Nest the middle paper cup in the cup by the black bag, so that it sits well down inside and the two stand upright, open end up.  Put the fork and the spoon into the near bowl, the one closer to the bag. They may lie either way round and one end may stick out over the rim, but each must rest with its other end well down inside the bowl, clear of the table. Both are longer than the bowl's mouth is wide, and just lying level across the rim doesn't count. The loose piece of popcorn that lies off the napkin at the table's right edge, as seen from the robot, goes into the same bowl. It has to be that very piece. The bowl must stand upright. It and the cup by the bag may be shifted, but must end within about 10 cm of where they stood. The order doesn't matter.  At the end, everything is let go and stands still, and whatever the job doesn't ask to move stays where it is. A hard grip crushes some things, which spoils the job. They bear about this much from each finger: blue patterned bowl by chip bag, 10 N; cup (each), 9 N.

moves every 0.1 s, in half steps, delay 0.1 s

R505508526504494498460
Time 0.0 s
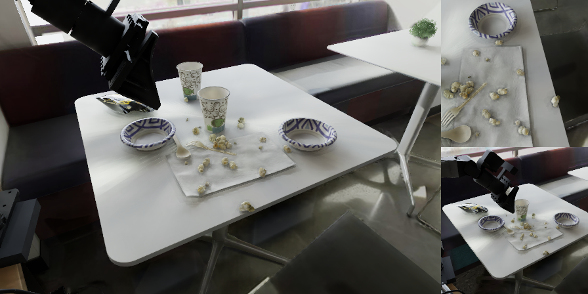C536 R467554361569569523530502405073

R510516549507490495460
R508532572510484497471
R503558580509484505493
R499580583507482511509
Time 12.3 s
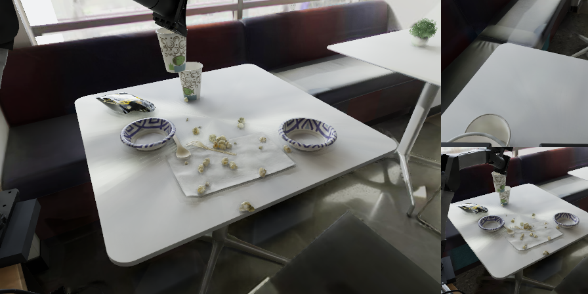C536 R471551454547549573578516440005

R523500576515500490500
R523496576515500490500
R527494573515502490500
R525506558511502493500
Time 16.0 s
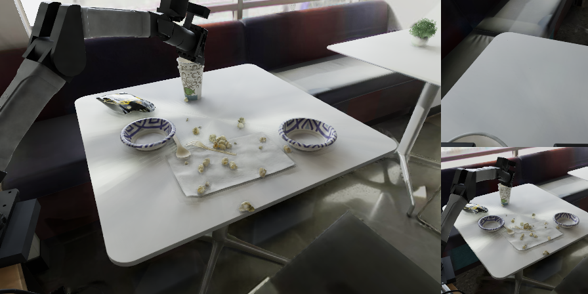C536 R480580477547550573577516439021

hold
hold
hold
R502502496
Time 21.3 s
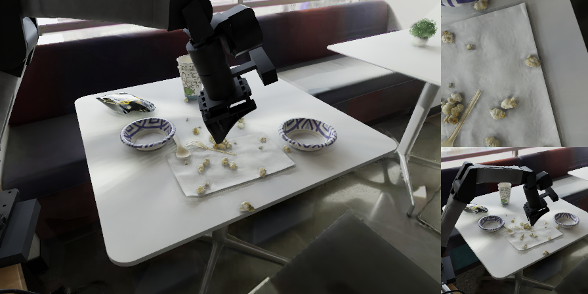C536 R495583373527595515510513401040

R535520415487516512500
R533518420487514510500
R530518428487512508500
R527516438487510506500
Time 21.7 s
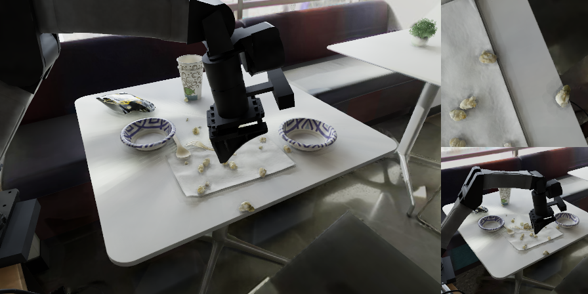C536 R497585360519598509501509400040

R523512455488508503500
R522512461490506503500
R518510464490506503500
R518512466492506501500
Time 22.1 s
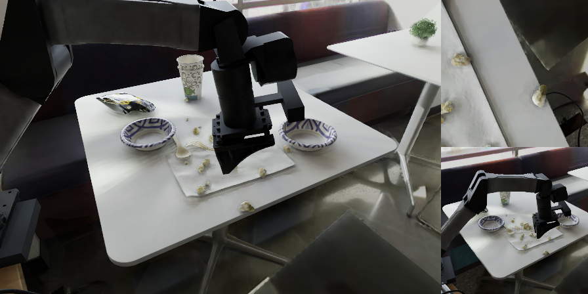C536 R499586355516599506497506400040

R518512466492506501500
R516510468492506501500
R516512468490504503500
R516512468490504503500
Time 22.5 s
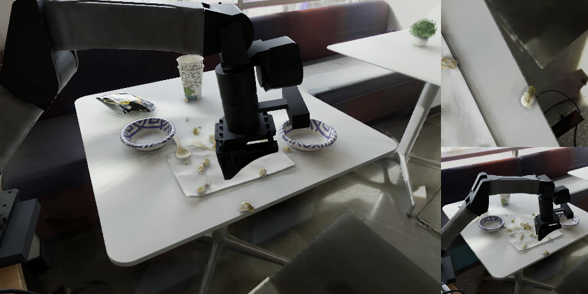C536 R499587351514599504495505400040

R517512472492504501500
R516510478492504499500
R512508482494504499500
R512508484494502499500
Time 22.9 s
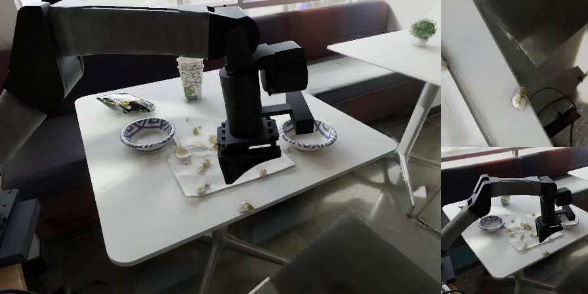C536 R500587349513599503494504400040

R511508487494502501500
R511508487494502499500
R509508487
R507504491
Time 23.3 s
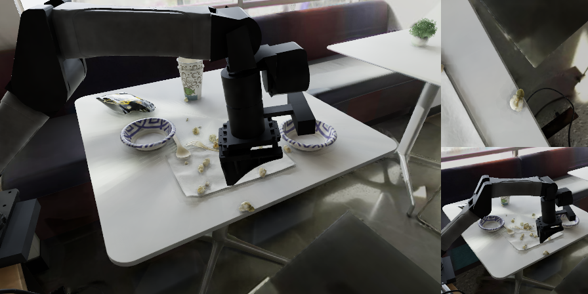C536 R501588348513599501494502400040

R506504495
R504502500
hold
hold
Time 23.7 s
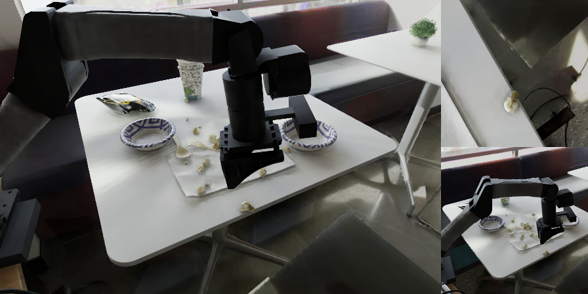C536 R501589347513599500493501400040

hold
hold
R514520502
R529540505502500498500
R537562506502500498500
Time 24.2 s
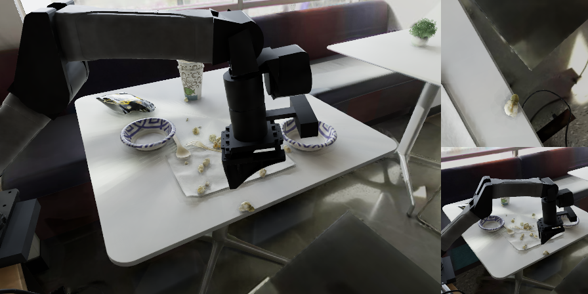C536 R503589348515599500493501400040

R533570506
R527560505502500500500
R519546504502500500500
R506534503500500502500
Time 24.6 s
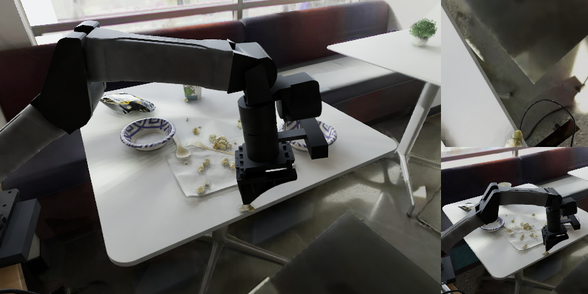C536 R509600348516599500493501400040

R496534502501500508500
R496536502501500508500
R494532503501500508500
R494524501501500506500
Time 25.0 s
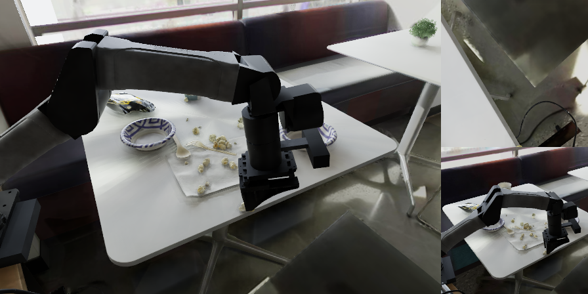C536 R510605348514599500493501400040

R494518503
R494518501501500506500
R488524501501500508500
R486524502501500508500
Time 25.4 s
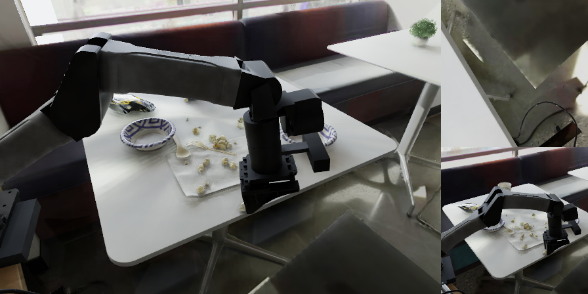C536 R510607348514599500493501400040

R488516501501500508500
R488514501501500506500
R488512501501500506500
R490510501
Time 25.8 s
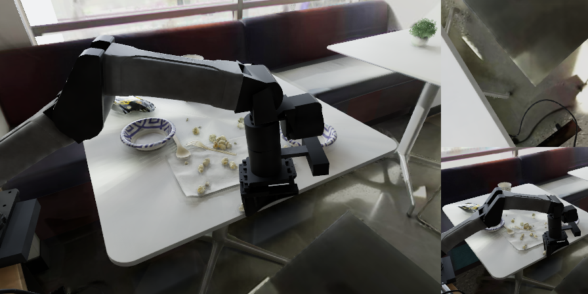C536 R510608348513599500493501400040

R490510501
R490510501
R490510501
R490508501
R490508501
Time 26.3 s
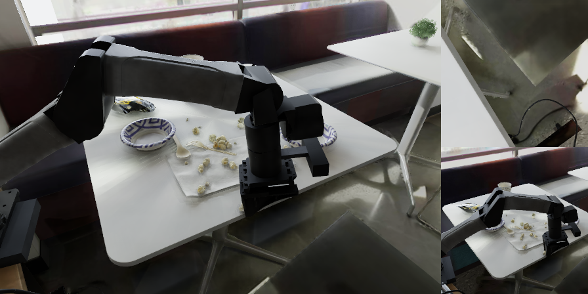C536 R510608348513599500493501400040

R492506501
R496504500
hold
hold
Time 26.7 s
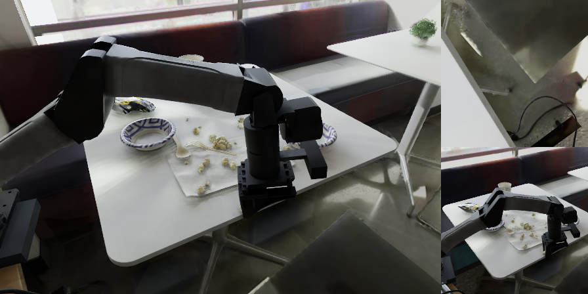C536 R509609348511599500493500400040

hold
hold
hold
R500498500500500500468
R500498500500500500468
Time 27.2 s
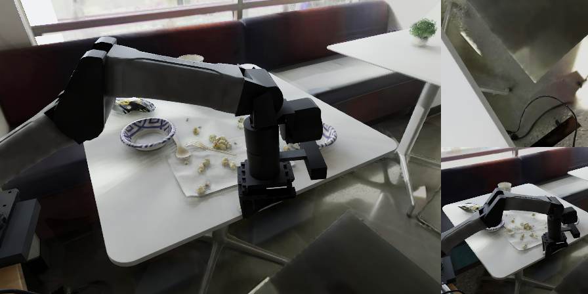C536 R509609348511599500493501400033

R502498500500500500482
hold
R504498500
R506498499
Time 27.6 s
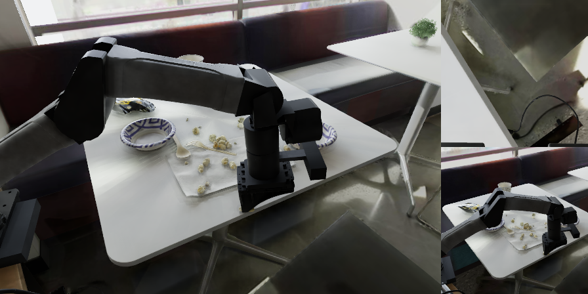C536 R508609349510599500493501400009

R504498500
hold
hold
hold
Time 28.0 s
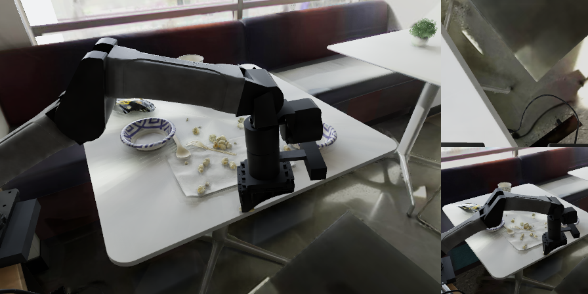C536 R508609349510600500493501400009

R508470499501500492500
R512442501500500484500
R516408502501500476500
R519374506503500470500
R502368518503498470500
R486380532503496473500
R457416547502494486500
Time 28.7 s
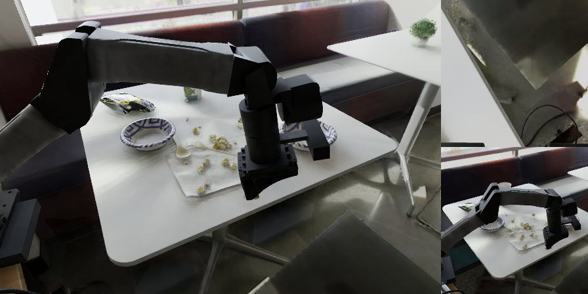C536 R510599349520598501494503400009

R437450564501492494500
R428468571500494498500
R425470569500494498500
R431462562502496496500
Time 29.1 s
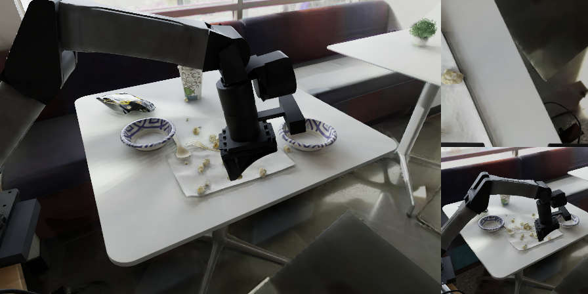C536 R501595358519598502499502400009

R432458560501498494500
R451458544503500492500
R449460546503500492500
R443466549503498494500
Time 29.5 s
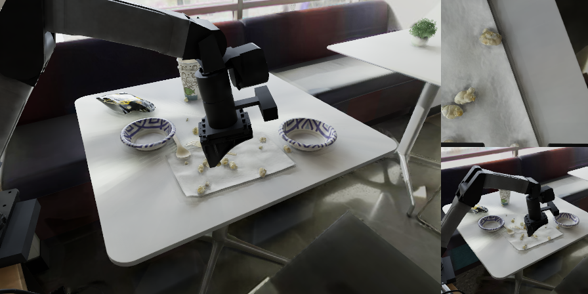C536 R491594367517598502503502400009

R432466556502498496500
R447466548503498494500
R447466548503498494500
R441468549503498494500
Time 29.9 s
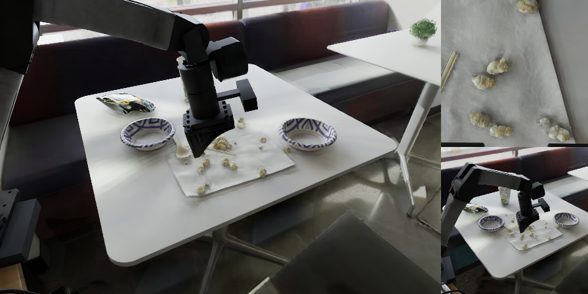C536 R482594375515599502506501400009

R432470554504498496500
R445470547503498494500
R447470546503500494500
R441470547503500494500
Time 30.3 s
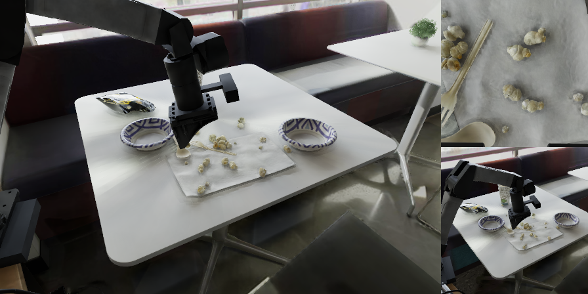C536 R473594383513599502510501401009

R432472552504500496500
R445470543506500495500
R443472543506500495500
R437472544504500498500
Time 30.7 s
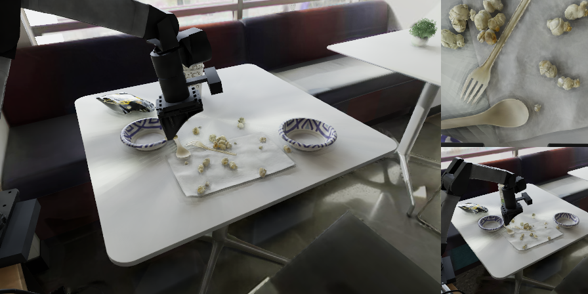C536 R465593391513599502513500401009

R427474551504498498500
R438474541
R438474539504500498500
R440472535504500500500
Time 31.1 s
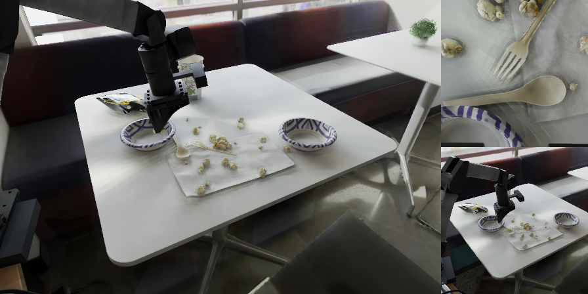C536 R457593399512599502517500401009

R440472535
R444472537506500497500
R459472527506500497500
R468474520506502497500
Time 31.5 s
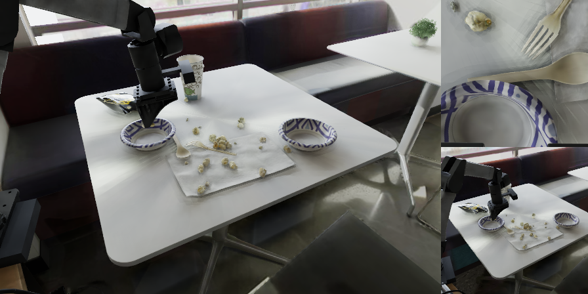C536 R448593406510600501519500402009

R474472517506502497500
R474472519506502495500
R476474519507500495500
R480474518507500495500
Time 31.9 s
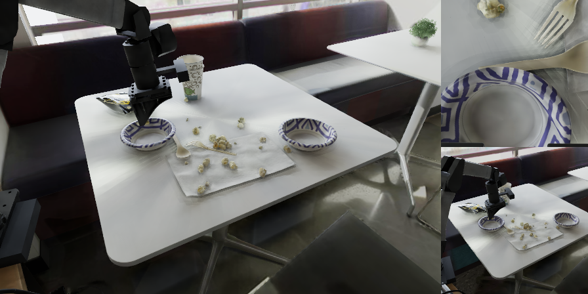C536 R444593408509600501519499402009

R482474514506500495500
R482474516506500497500
R482474516506500497500
R488474516507500495500
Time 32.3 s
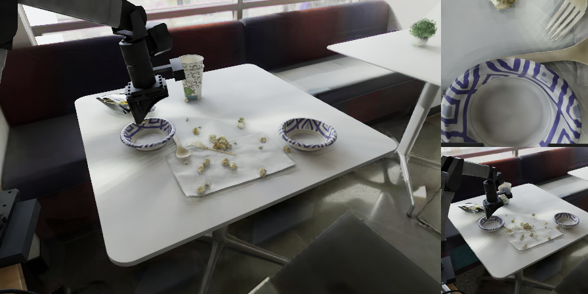C536 R442593410508600501520499402009

R493474513507502495500
R495476511507502495500
R497476508507502495500
R495476509507500495500
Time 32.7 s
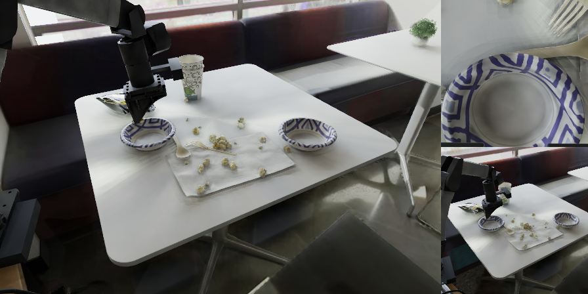C536 R441593410508600501520499402009

R497476508507500495500
R497476508507500495500
R499476506507500495500
R500480504506500497500
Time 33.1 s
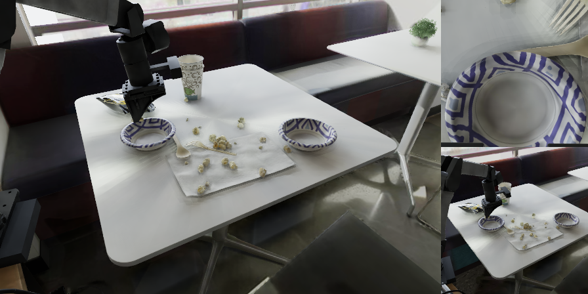C536 R440592411509600502520500402009

R500490502
hold
hold
hold
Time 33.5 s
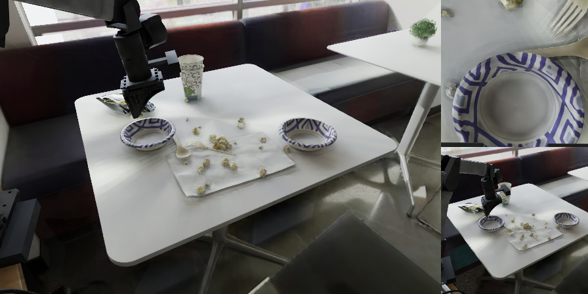C536 R440590411510599504520502402009

hold
R511520511502502500500
R525536521504502498500
R535554526504502498500
R533568522498502500500
R528570515
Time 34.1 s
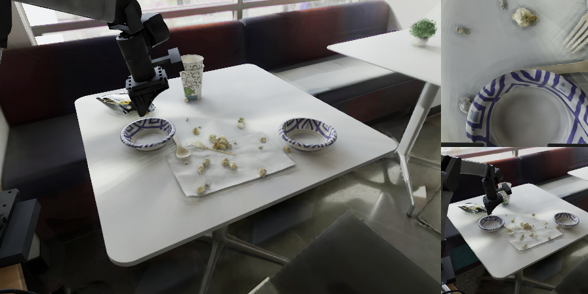C536 R444592416515598509520506402009

R521564506493502505500
R518554502494502505500
R516550498494502505500
R514546496493502505500
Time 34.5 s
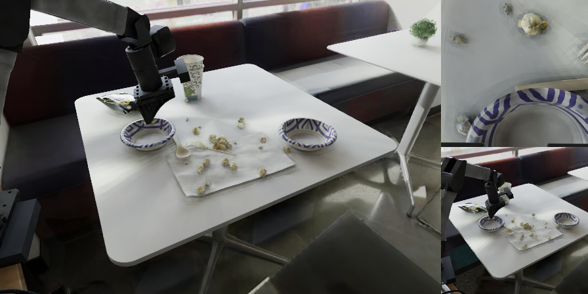C536 R446599418514599508519506402009

R509546493491500505500
R507544491491500507500
R505544489491500507500
R505544489491500507500
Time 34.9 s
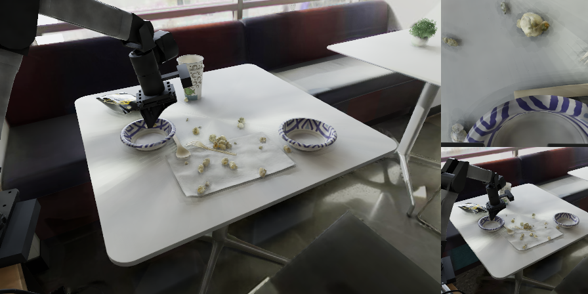C536 R446602418513599507519504402009

R505544489491500507500
R505538489493500505500
R505532491494502505500
R505528491494502505500
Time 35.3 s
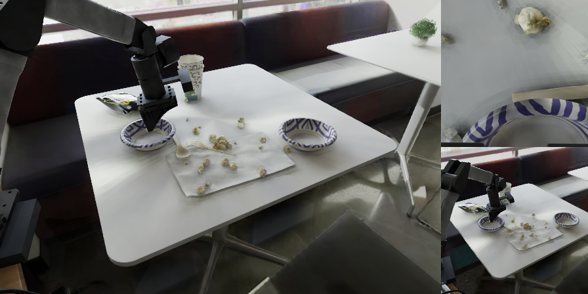C536 R446604418511599505519503402009

R505528489494500505500
R505528489494500505500
R505528489494500505500
R503524492494500503500
